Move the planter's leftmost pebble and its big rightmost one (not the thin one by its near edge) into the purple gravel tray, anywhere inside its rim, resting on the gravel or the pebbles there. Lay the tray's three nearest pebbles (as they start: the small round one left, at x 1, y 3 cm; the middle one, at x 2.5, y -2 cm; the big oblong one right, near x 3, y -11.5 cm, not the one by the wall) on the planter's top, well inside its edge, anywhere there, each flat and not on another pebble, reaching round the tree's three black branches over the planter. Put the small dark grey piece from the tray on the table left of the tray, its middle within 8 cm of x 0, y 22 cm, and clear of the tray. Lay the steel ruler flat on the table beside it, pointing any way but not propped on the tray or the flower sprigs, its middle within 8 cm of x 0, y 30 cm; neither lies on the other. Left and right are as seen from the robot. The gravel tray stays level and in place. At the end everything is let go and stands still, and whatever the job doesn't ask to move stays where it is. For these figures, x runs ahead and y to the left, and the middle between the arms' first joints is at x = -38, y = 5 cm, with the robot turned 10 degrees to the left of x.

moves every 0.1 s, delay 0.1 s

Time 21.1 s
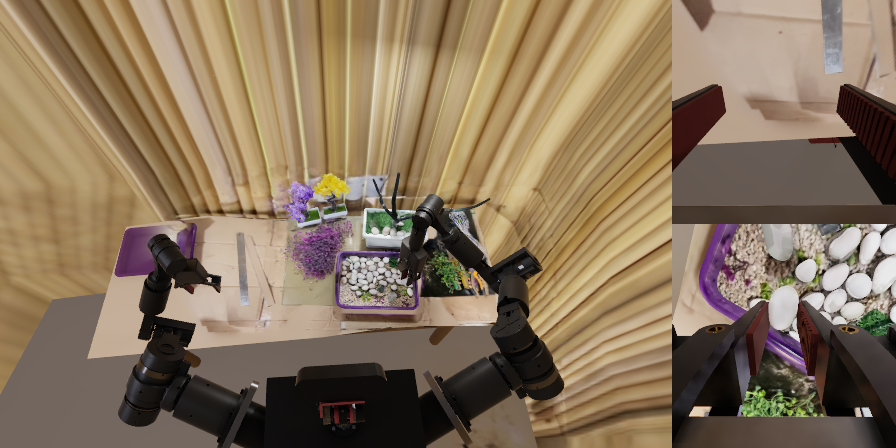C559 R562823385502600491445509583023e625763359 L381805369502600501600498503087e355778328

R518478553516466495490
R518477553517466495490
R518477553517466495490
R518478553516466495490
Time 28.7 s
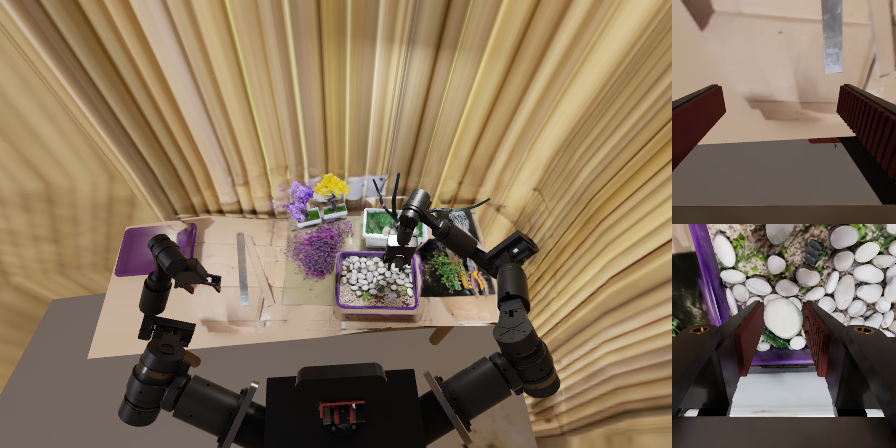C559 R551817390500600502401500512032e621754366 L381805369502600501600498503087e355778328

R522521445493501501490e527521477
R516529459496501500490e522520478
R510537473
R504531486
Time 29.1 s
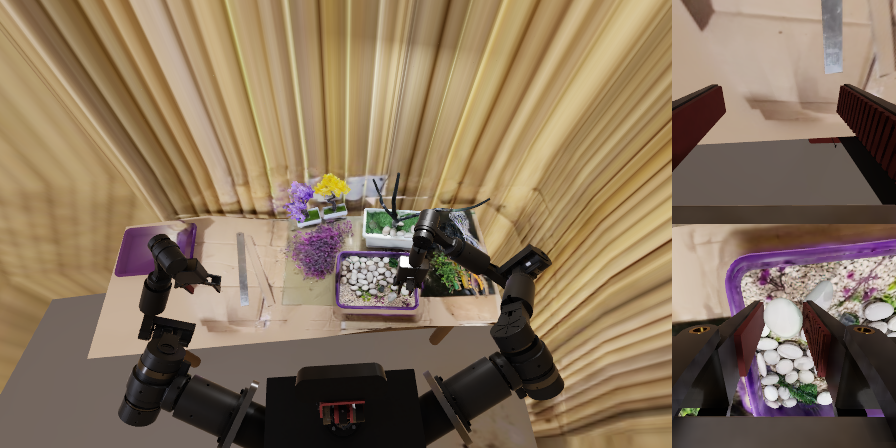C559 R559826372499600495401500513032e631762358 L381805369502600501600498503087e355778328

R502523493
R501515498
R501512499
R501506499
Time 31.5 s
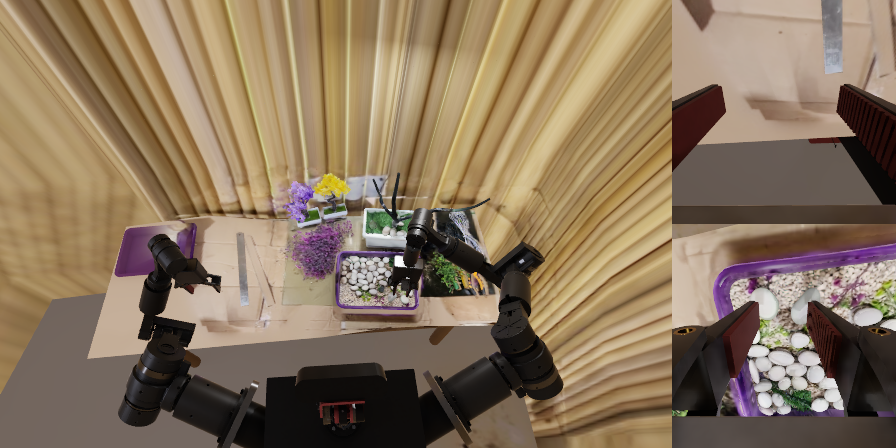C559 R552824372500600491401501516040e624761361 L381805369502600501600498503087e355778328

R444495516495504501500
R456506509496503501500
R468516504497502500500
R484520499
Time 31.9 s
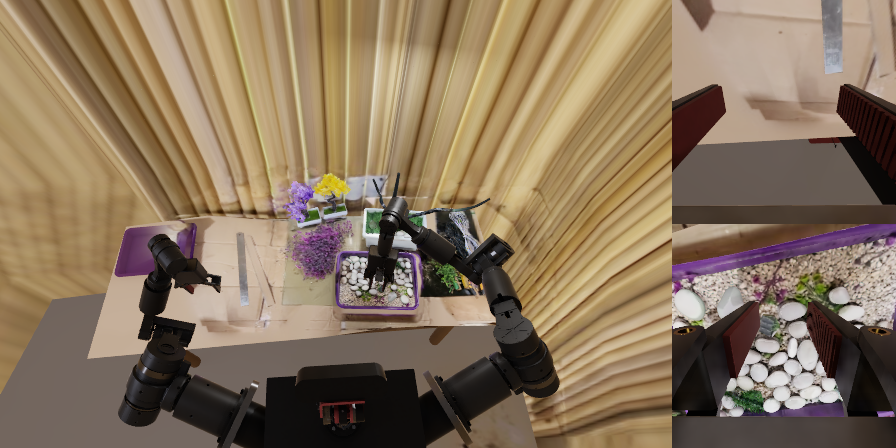C559 R532824377498599485402501522040e605760365 L381805369502600501600498503087e355778328

R495519496
R500510498
R501503499
hold
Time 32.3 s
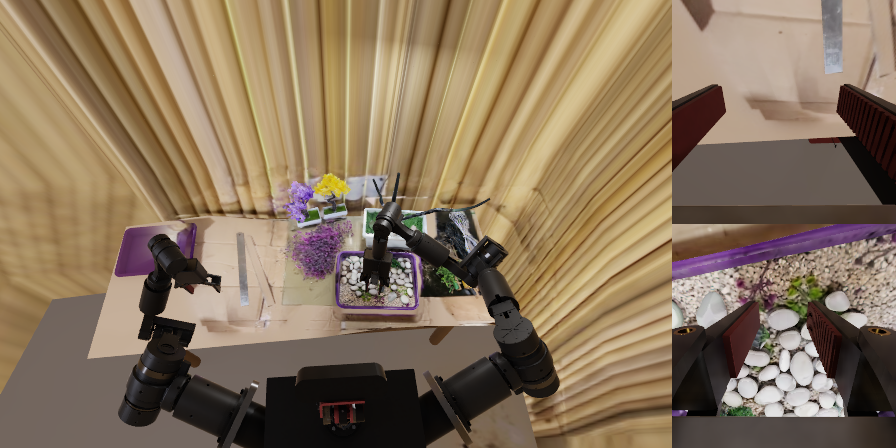C559 R530830376498599484403502522040e603762363 L381805369502600501600498503087e355778328

hold
R500502499500496501506
R501504499500492502506
R502510498500494501500
R501514497
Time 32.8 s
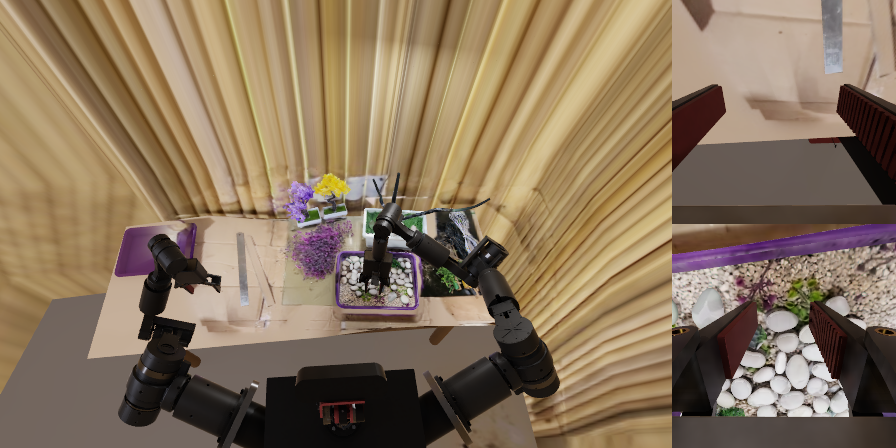C559 R530831376498599483401500515044e603762363 L381805369502600501600498503087e355778328

R500515497
R500514497
R501510501
R501507506
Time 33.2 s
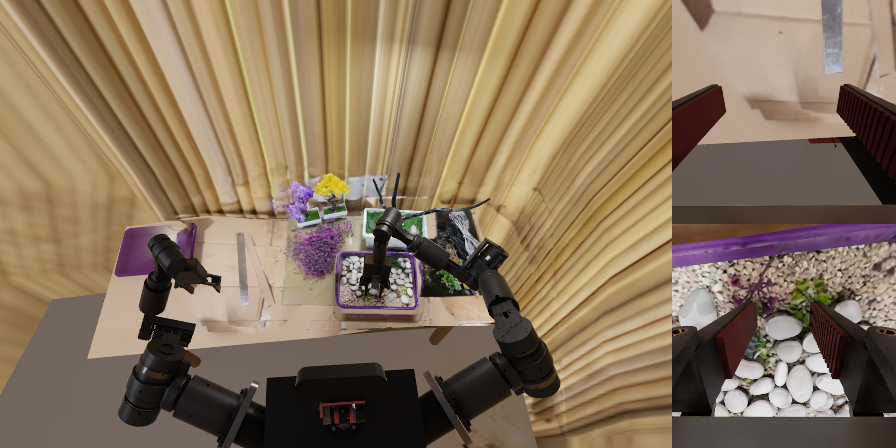C559 R530836375498599484401500514044e604764362 L381805369502600501600498503087e355778328

R501503505
hold
hold
hold
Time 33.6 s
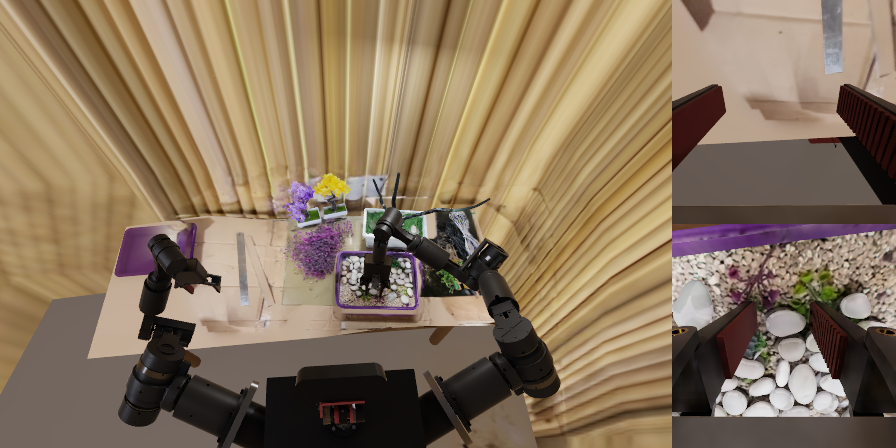C559 R531838376498599483401501515044e604764362 L381805369502600501600498503087e355778328

R500500500500499500460
R500500500500499500460
R499500500500500500466
R500500499500500500470
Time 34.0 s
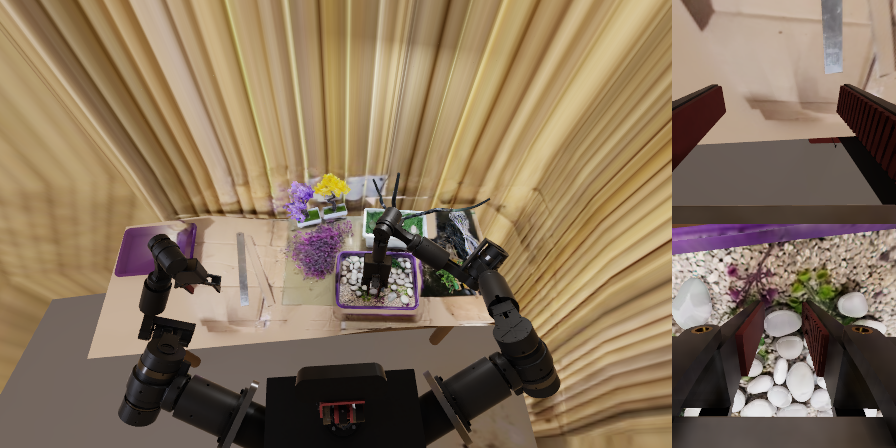C559 R530837376498599484401500514031e604764362 L381805369502600501600498503087e355778328

R500500500500500500470
R500500500500500500470
R500492501
R501484503
R502470513502501499490
R502459524503503499490
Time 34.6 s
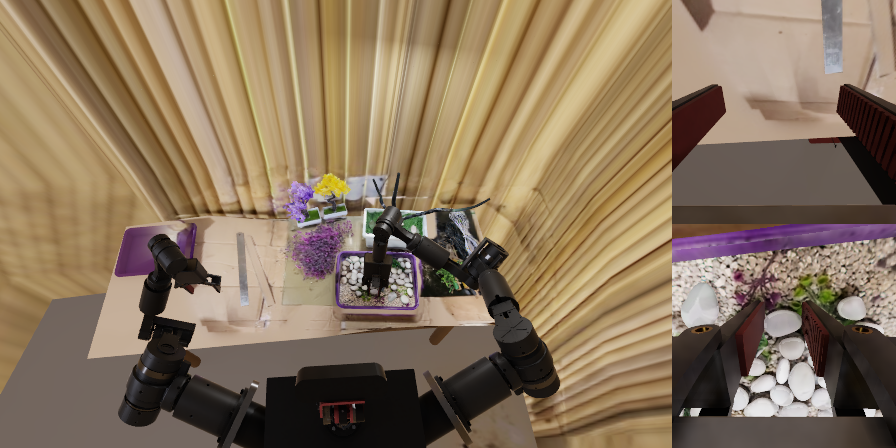C559 R531834377499599483401501514031e603762363 L381805369502600501600498503087e355778328

R504462544508509497490
R506471559512514495490
R507476566513514494490
R507478566513514494490
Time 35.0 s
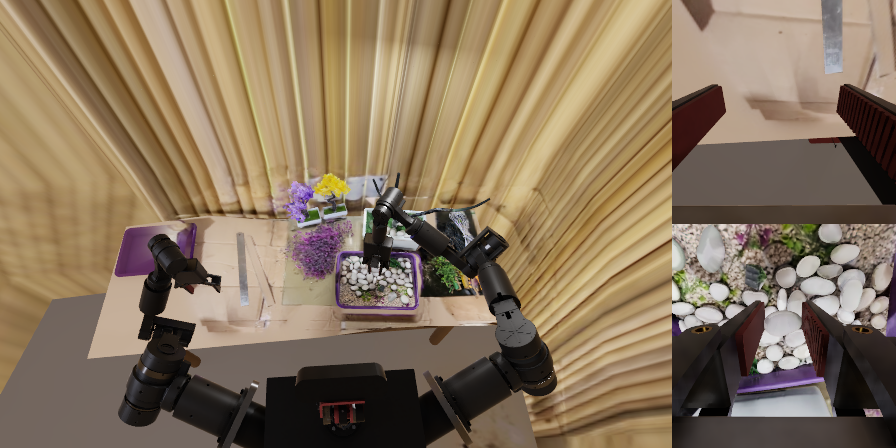C559 R532821395503600495404504528031e599753368 L381805369502600501600498503087e355778328

R506478566514515494490
R506478566514515494490
R507479565513515494490
R507481564513515494490
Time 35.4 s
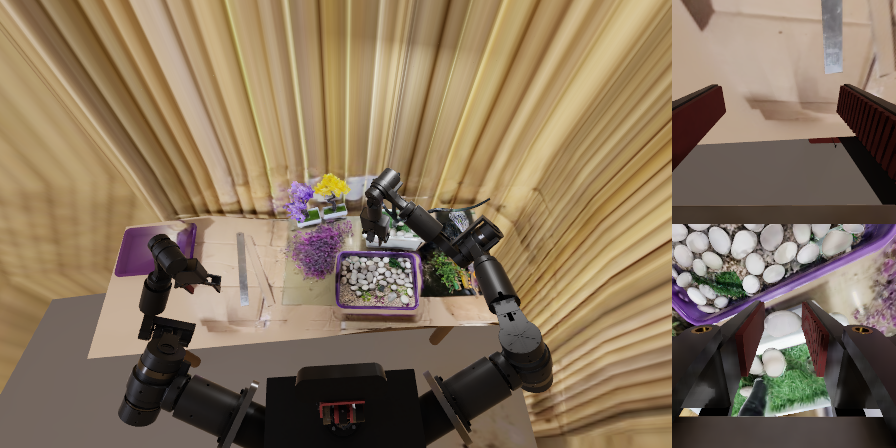C559 R535811426513598516414503552031e590741372 L381805369502600501600498503087e355778328

R507498553510511496490
R508514541507507497490
R508522523503504498490
R505522510
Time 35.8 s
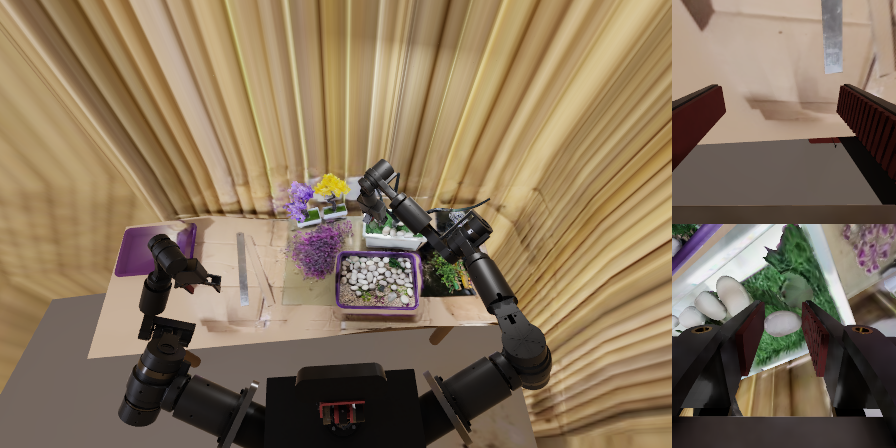C559 R537813443519595524421500561031e582736372 L381805369502600501600498503087e355778328

R503517504
R502512503
R502506502
hold
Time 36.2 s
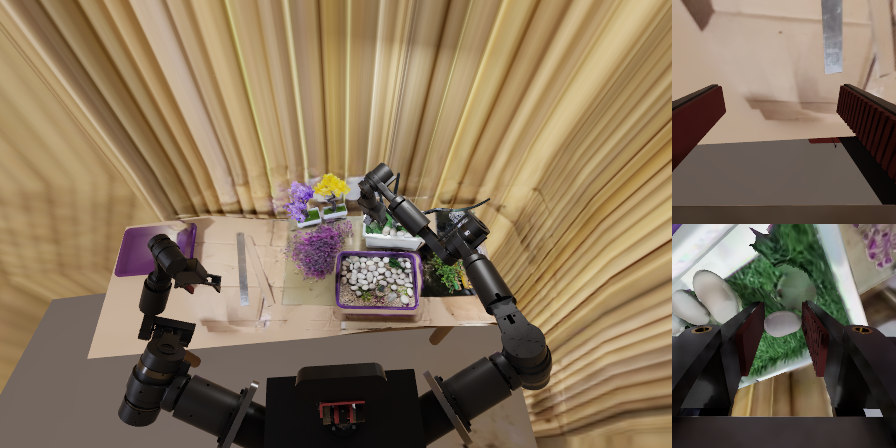C559 R538818446519595525421500562031e581737371 L381805369502600501600498503087e355778328

hold
hold
R500500500500500500514
R500500500500500500510
R500500500500500500509
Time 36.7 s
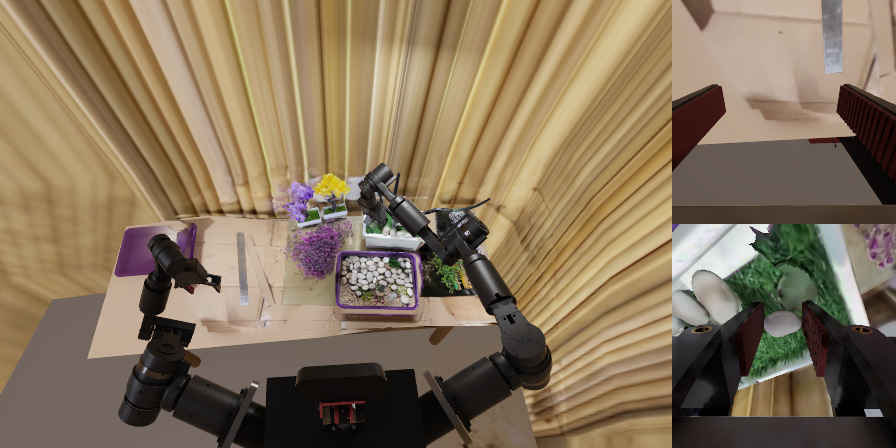C559 R538819446519595525421500562033e581737371 L381805369502600501600498503087e355778328

hold
hold
hold
hold
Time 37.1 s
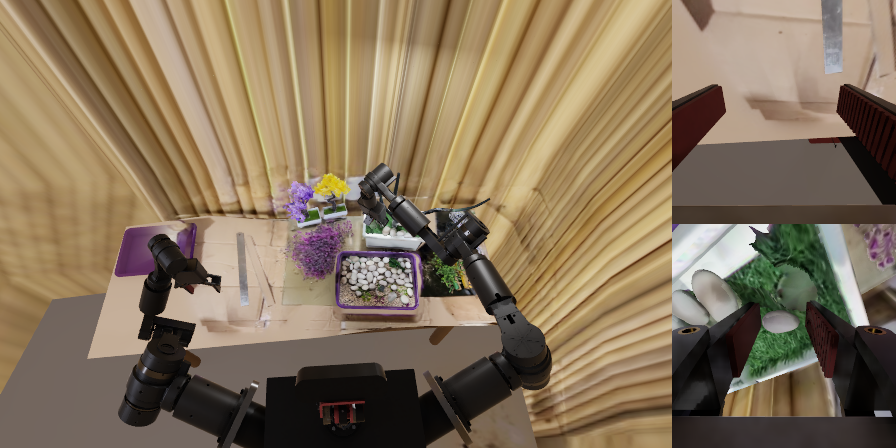C559 R538819446519595525421500562038e581737371 L381805369502600501600498503087e355778328

R498492498
R496484496
R491474485499498501500
R486467476497496501500
R483483459493490503500
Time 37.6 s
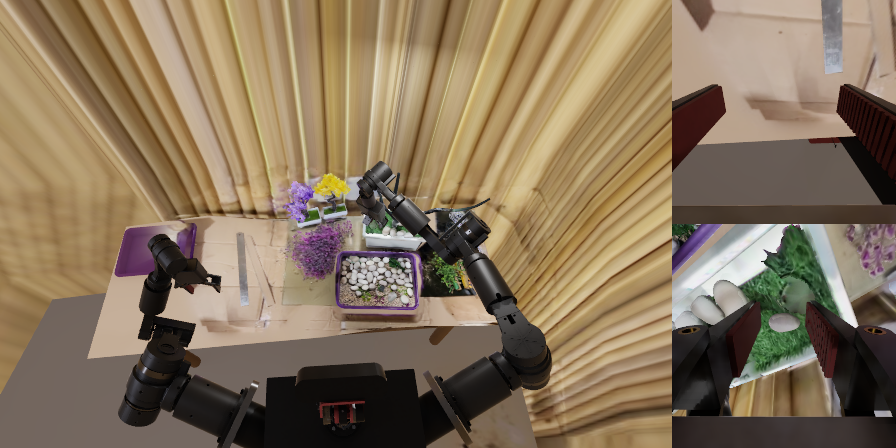C559 R536812441519595523420501560038e582737371 L381805369502600501600498503087e355778328

R479501446489485506500
R480513438487483506500
R480516435487483506500
R478516434487483506500
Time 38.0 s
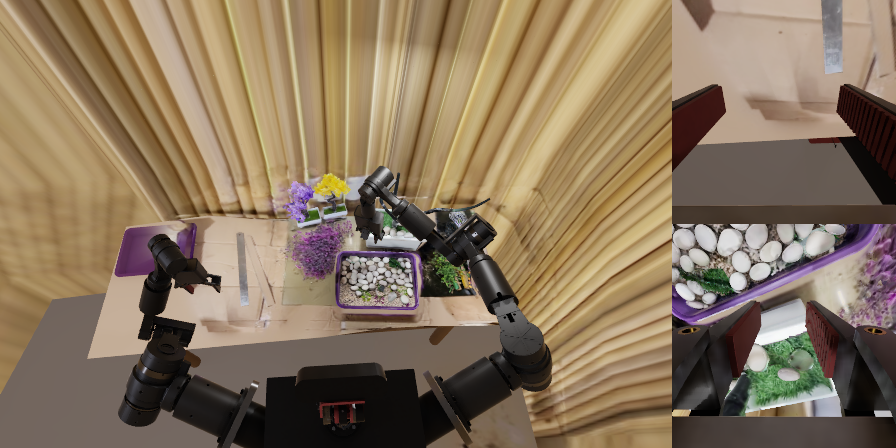C559 R528812418509599511409503541038e587742371 L381805369502600501600498503087e355778328

R479516434487483506500
R479516434487483506500
R478517434487483506500
R483522447489486504500e495526487
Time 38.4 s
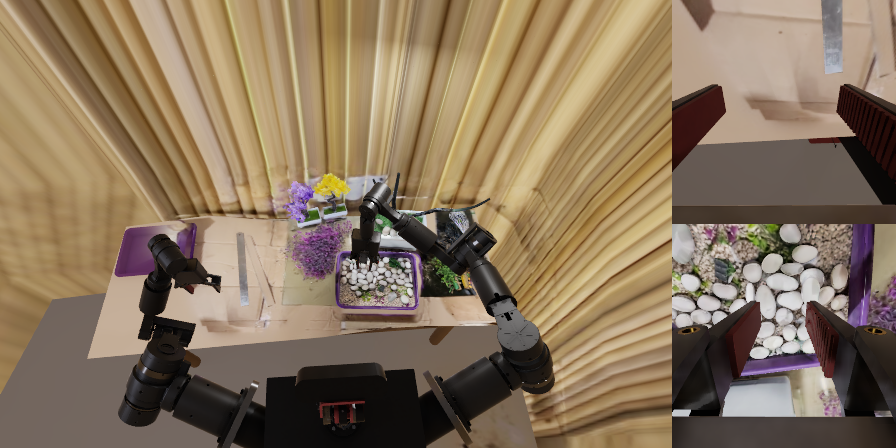C559 R520818392500600493402501517038e590751368 L381805369502600501600498503087e355778328

R487526459492490503500e495525486
R493525476496496502500
R498522489
R500513496
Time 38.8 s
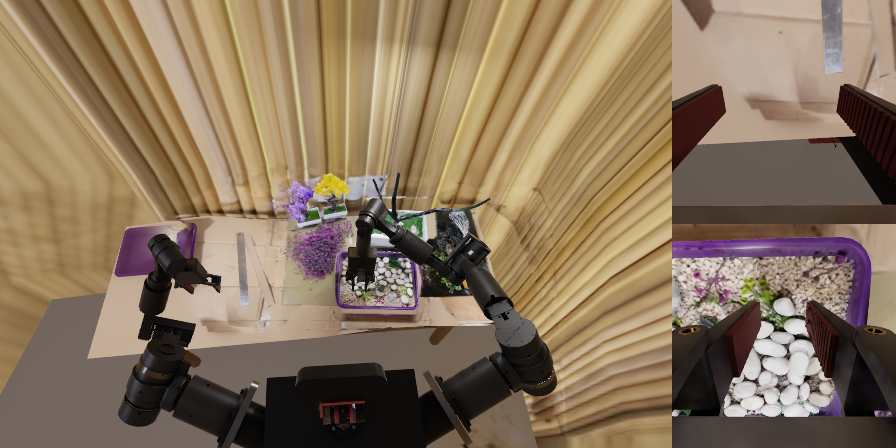C559 R516827377498599484400499506038e589759364 L381805369502600501600498503087e355778328

R500504498
hold
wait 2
R499507500500500500496
R499513499
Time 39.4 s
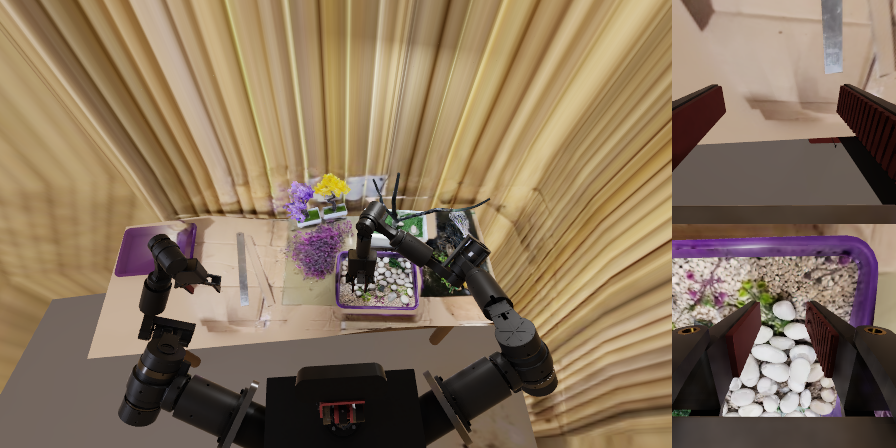C559 R516830377498599484400498505038e590761363 L381805369502600501600498503087e355778328

R499515497
R499514497
R500512498
R500511498
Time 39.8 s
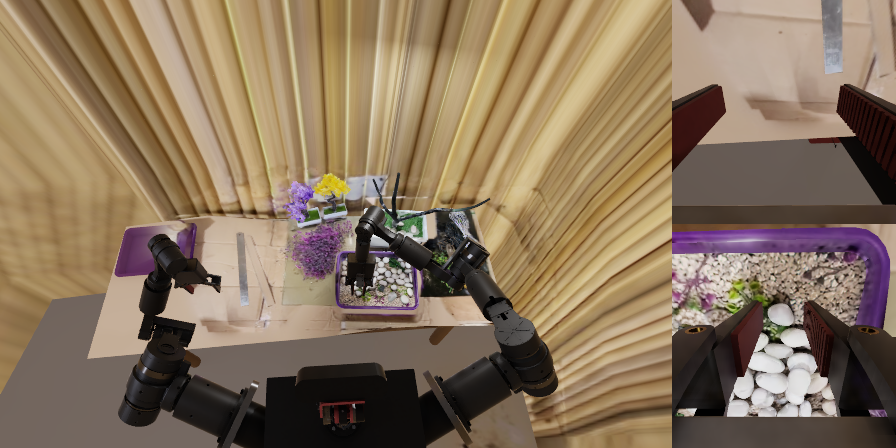C559 R516835376498599484400498505034e590762362 L381805369502600501600498503087e355778328

R500506499
R501502499
hold
hold
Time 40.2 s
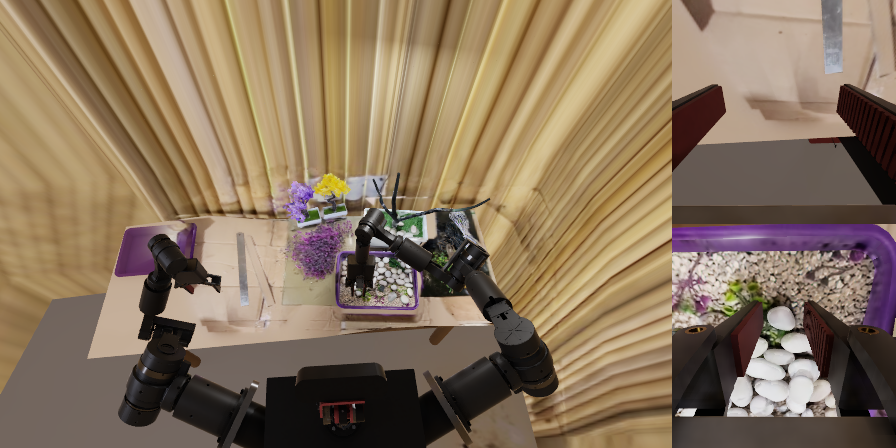C559 R516837376498599484400499506034e590763361 L381805369502600501600498503087e355778328

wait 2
R500500500500500500466
R500500500500500500466
R500500500500500500478
R500500500500500500479
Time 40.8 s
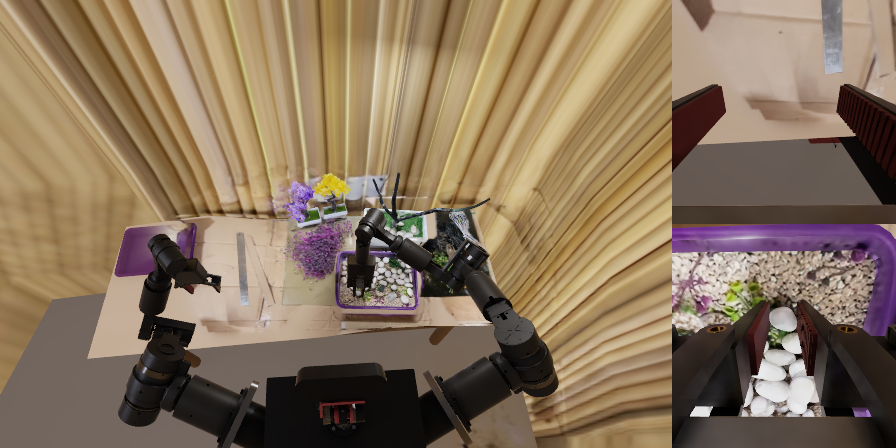C559 R516837376498599484400499506022e590763361 L381805369502600501600498503087e355778328

R500500500500500500479
R500500500500500500479
R500492501
R500485503
R503471512501501499490
R505459521
R512462539506506499490
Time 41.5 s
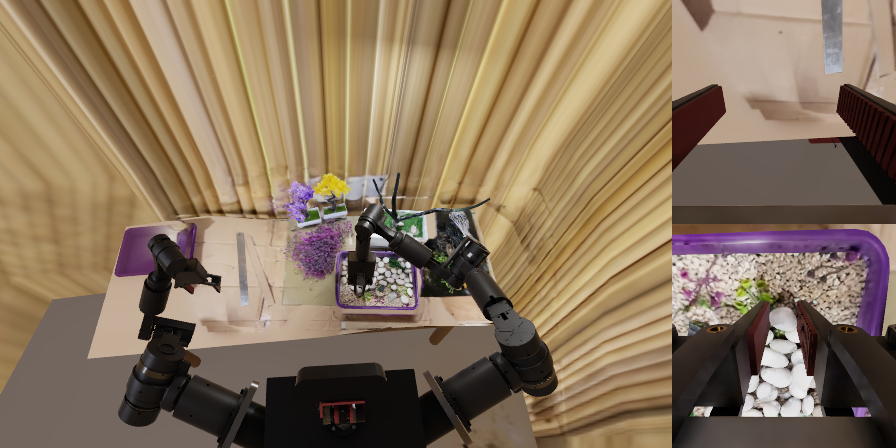C559 R517830378499599484400500506022e589760363 L381805369502600501600498503087e355778328

R518471554509510498490
R522476561510510497490
R522477562510510497490
R522478562510511497490
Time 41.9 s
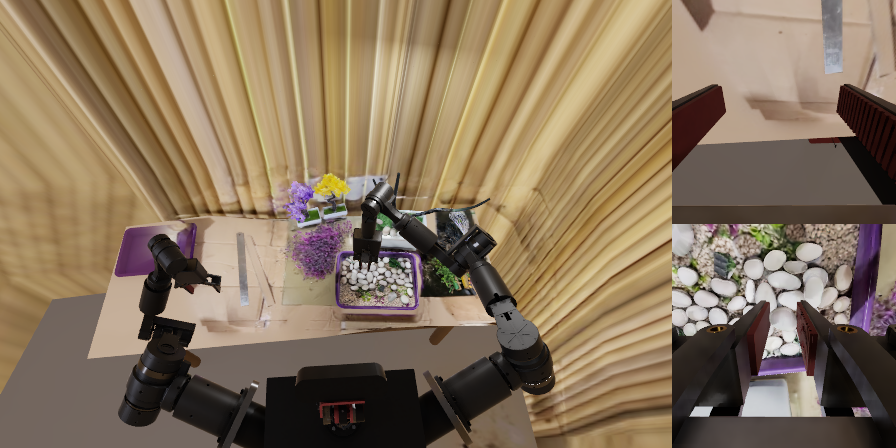C559 R523818399501600496402501518022e590750369 L381805369502600501600498503087e355778328

R522478562510511497490
R521480560510510496490
R521482558510510496490
R517500547508508498490
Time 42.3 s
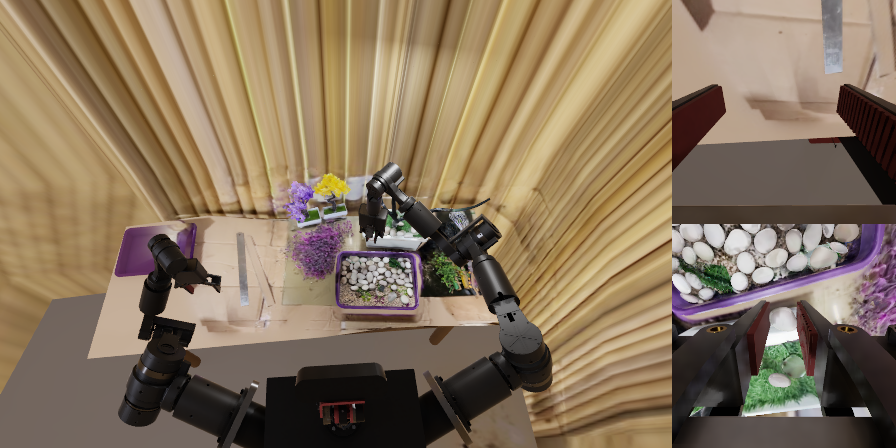C559 R531810424505599510405501533022e590741372 L381805369502600501600498503087e355778328

R513517536505505499490
R509523519502503499490
R505522507
R501517502
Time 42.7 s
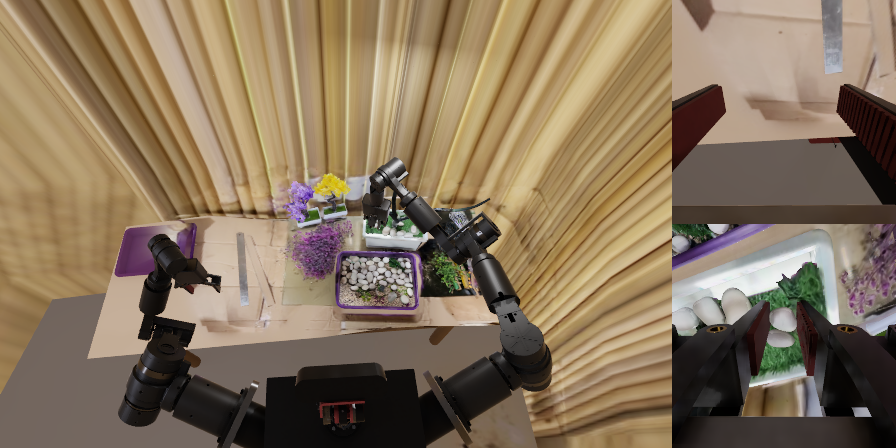C559 R535815438507598516408500539022e588739372 L381805369502600501600498503087e355778328

R501513501
R501507501
R500502500
hold
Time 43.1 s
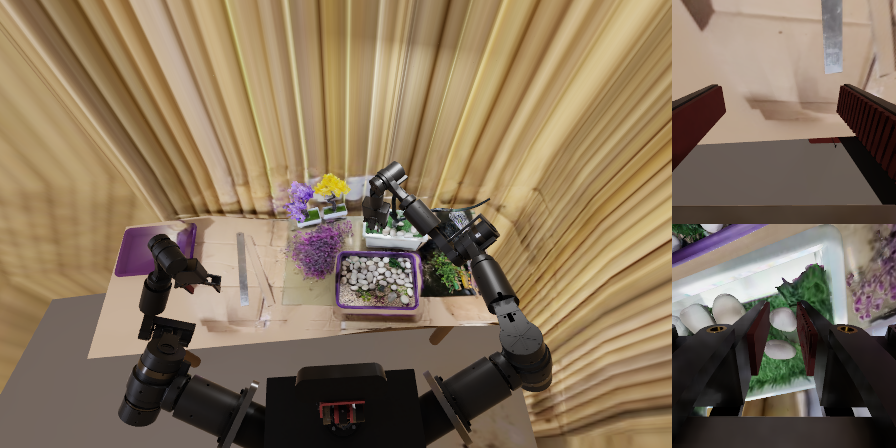C559 R535819438507598516408500539022e588741372 L381805369502600501600498503087e355778328

hold
R500500500500500500514
R500500500500500500511
R500500500500500500510
hold
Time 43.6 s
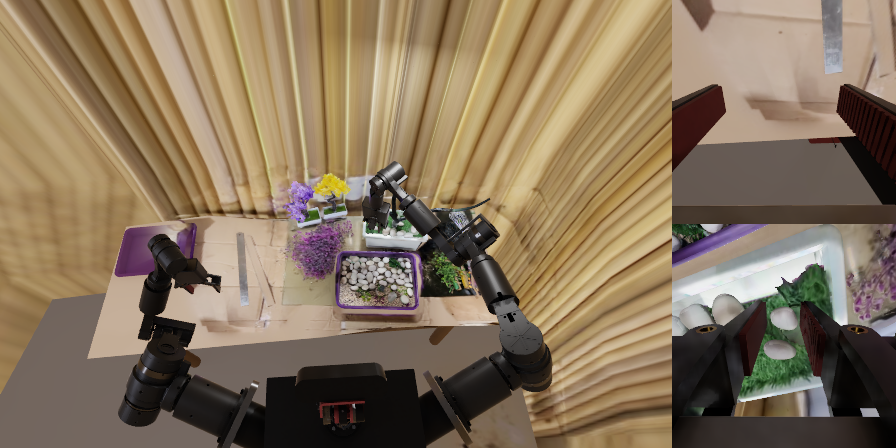C559 R535819438507598516408500539029e588741372 L381805369502600501600498503087e355778328

hold
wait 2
R499493499
R499486498
R498476491499499500508
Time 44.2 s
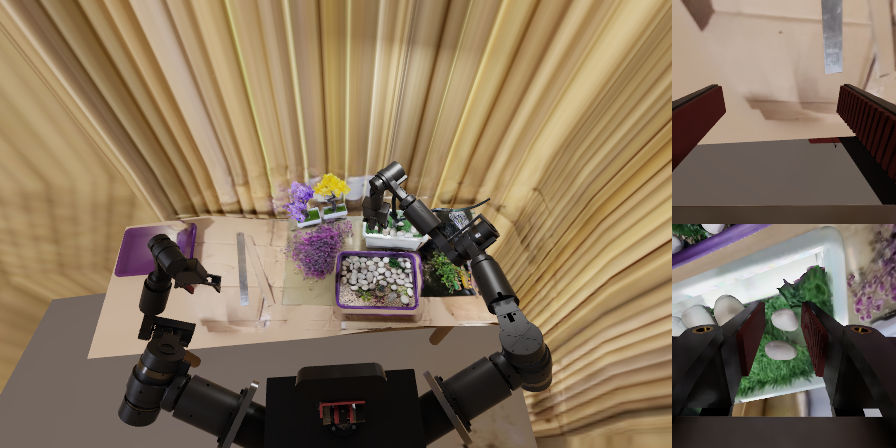C559 R535818438507598516408500539030e589741372 L381805369502600501600498503087e355778328

R498467484499498501508
R499481470496491502506
R502498458493485502500
R503510447491482503500
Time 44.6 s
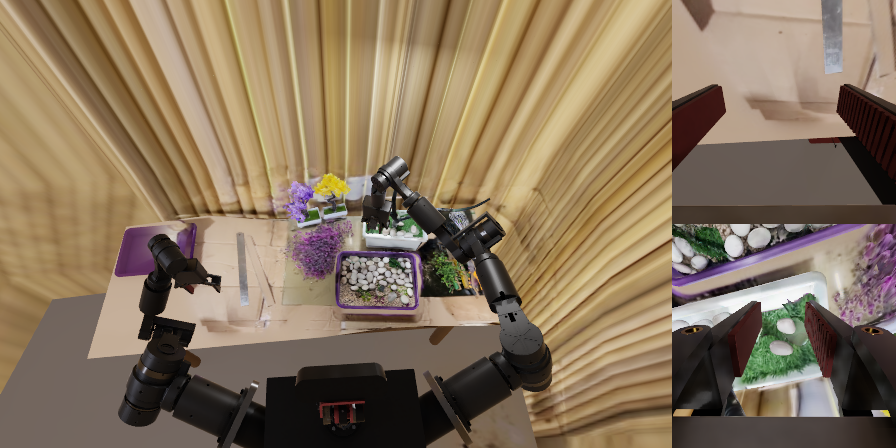C559 R534808428504599513405500531036e593740373 L381805369502600501600498503087e355778328

R506517441489481503500
R506520439489481503500
R505520439489482503500
R505519440490482503500
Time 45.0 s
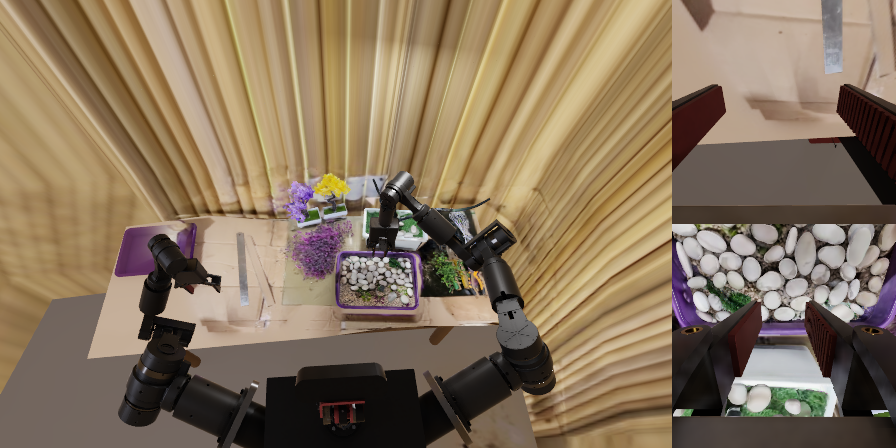C559 R537815404500600498400500503036e603748370 L381805369502600501600498503087e355778328

R505519441490482503500
R504524455492487502500
R503529468495492501500
R501525482498496501500e504518489
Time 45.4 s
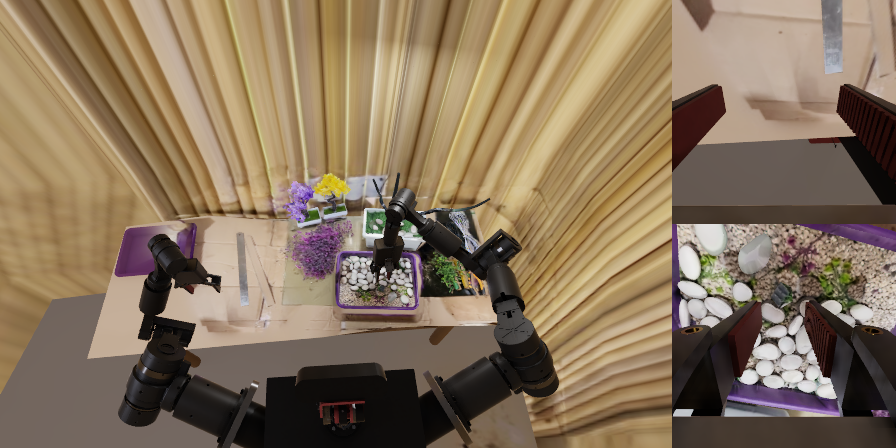C559 R539824384498599485402495482036e610756366 L381805369502600501600498503087e355778328

R501520492e501514491
R500511497
R500503499
hold
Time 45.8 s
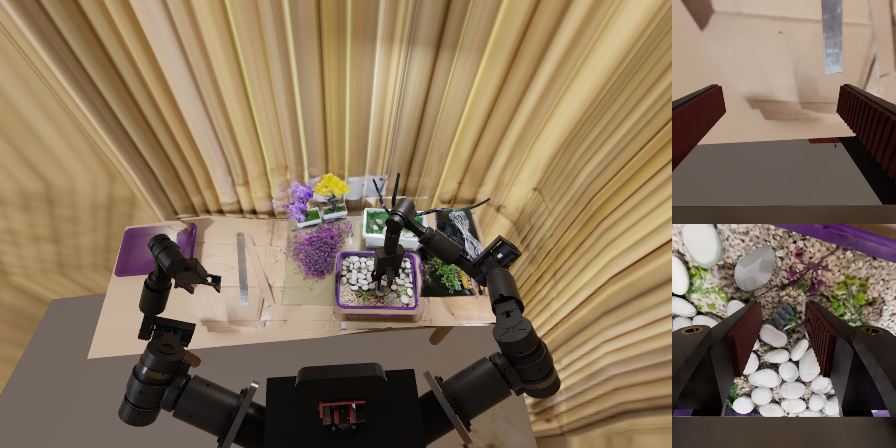C559 R540831380499599484402495479036e611761363 L381805369502600501600498503087e355778328

hold
R499506500
R499513500
R499514499
R499513498
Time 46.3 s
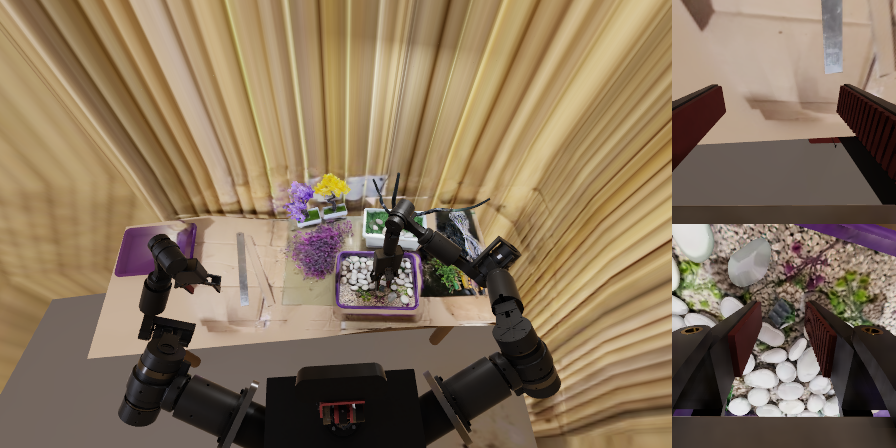C559 R539833381498599484402495480036e611762363 L381805369502600501600498503087e355778328

R499512498
R500510498
R500506499
R500502499
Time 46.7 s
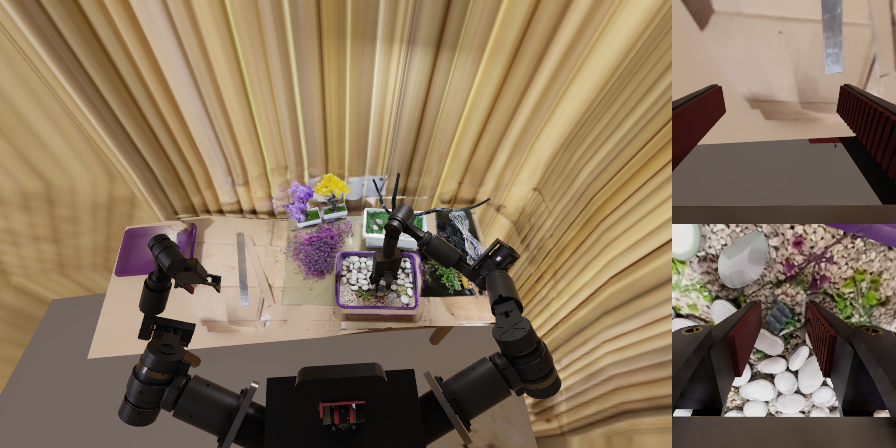C559 R539838380498599484402495480036e611764362 L381805369502600501600498503087e355778328

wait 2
R500501500
R500502500
R500501500500500500463
R500501500500500500463
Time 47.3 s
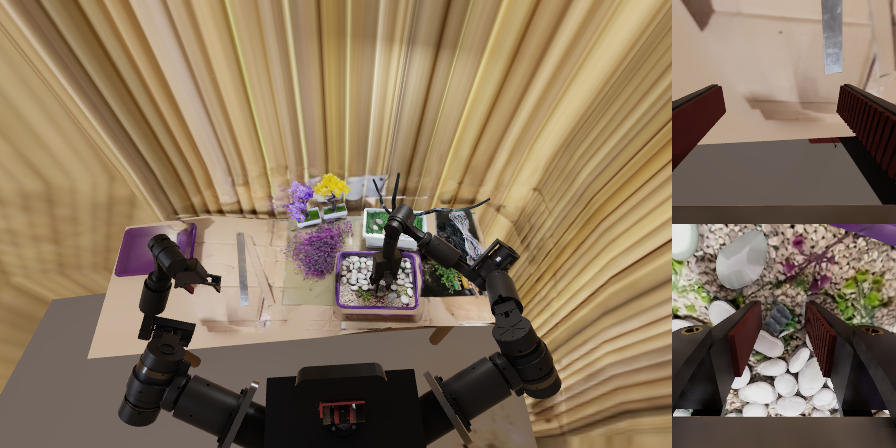C559 R539838380498599484402495480031e611764362 L381805369502600501600498503087e355778328

R500500500500500500475
R500500500500500500476
R500501500500500500476
hold
R500492501
R501483503
R493473504500501500490
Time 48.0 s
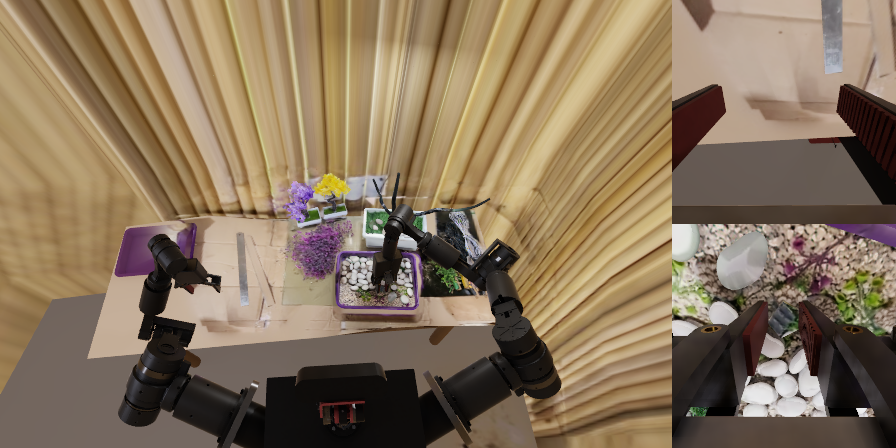C559 R539837380498599484402495479025e610763362 L381805369502600501600498503087e355778328

R482464506501502500490
R460475503503506499490
R442490498504509499490
R432498494505509499490
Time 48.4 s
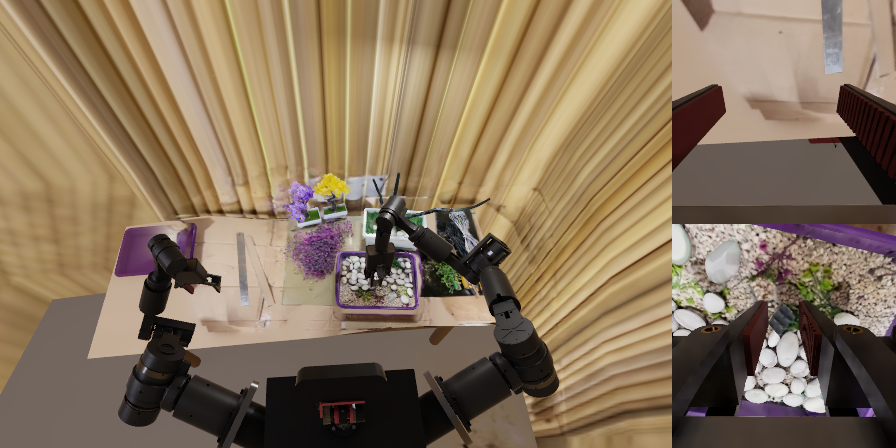C559 R529827381498599486401496487025e600759365 L381805369502600501600498503087e355778328

R429499494505509498490
R427499493505509498490
R428499493505509499490
R432504493505509499490
